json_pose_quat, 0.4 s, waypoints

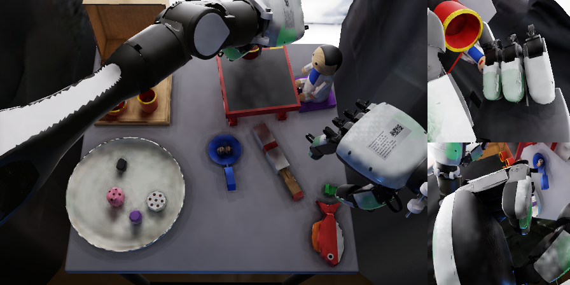R 364 -173 129, -20 69 -69, -76 -55 -33, 49, tips 36 107 75, 38 33 82, 11 74 12, 24 73 -4, 37 72 -19. L 597 -63 126, -8 -5 -100, 49 -87 0, 44, tips 49 -108 61, 49 -39 65, 29 -76 1, 46 -71 -7, 57 -73 -27. Camera 149 0 702, 41 0 -91, 0 -100 0
{"right": {"position": [0.364, -0.173, 0.129], "rotation": [0.303, -0.846, 0.363, 0.247], "gripper": 0.049, "thumb": [0.036, 0.107, 0.075], "index": [0.038, 0.033, 0.082], "middle": [0.011, 0.074, 0.012], "ring": [0.024, 0.073, -0.004], "little": [0.037, 0.072, -0.019]}, "left": {"position": [0.597, -0.063, 0.126], "rotation": [0.013, 0.967, 0.252, -0.045], "gripper": 0.044, "thumb": [0.049, -0.108, 0.061], "index": [0.049, -0.039, 0.065], "middle": [0.029, -0.076, 0.001], "ring": [0.046, -0.071, -0.007], "little": [0.057, -0.073, -0.027]}}

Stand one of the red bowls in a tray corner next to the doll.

{"right": {"gripper": 0.055, "index": [0.038, 0.034, 0.082]}, "left": {"position": [0.597, -0.093, 0.127], "rotation": [0.013, 0.966, 0.255, -0.043], "gripper": 0.029}}
